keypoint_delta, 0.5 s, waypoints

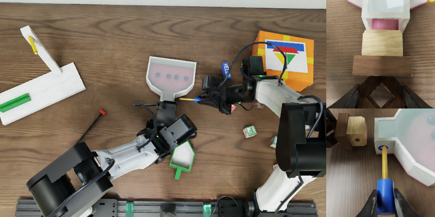R 139 826 317, -79 60 9, 13 3 99, 15. L 16 855 242, 3 82 57, 99 3 -11, 40. Camera 892, 2 95 33, 100 -2 0

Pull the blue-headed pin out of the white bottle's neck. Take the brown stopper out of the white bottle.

R492536401492485543494484512 L476417497492531412573543393
